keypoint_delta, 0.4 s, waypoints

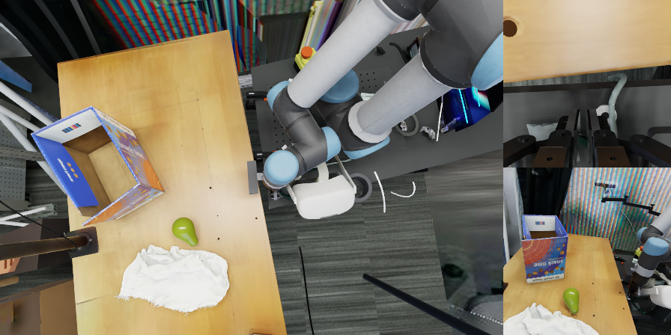R 66 932 114, -1 100 0, -7 0 100, 7. Camera 899, 0 98 17, 100 0 0

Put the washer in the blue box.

R501522503501500500501500500
